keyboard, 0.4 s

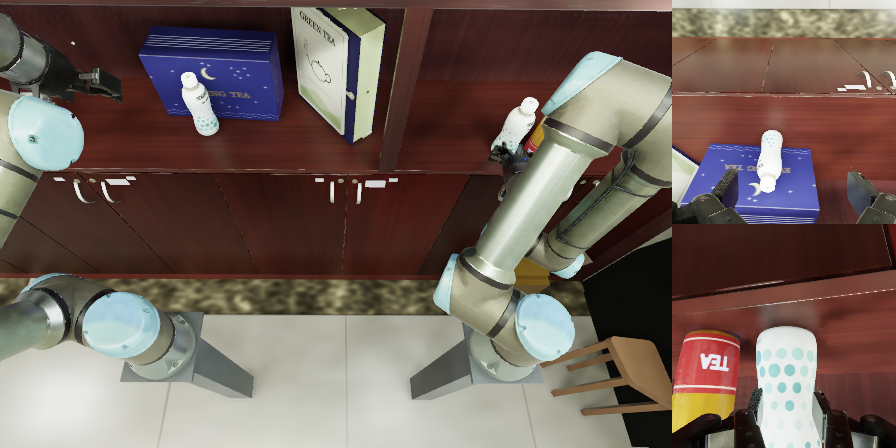R 510 865 718, 23 41 88, -97 0 26, 43. L -448 536 561, 1 88 47, -100 2 0, 87. Camera 947, 1 88 48, 100 -1 0

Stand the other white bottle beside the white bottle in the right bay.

R> a2 r5 s5 x43
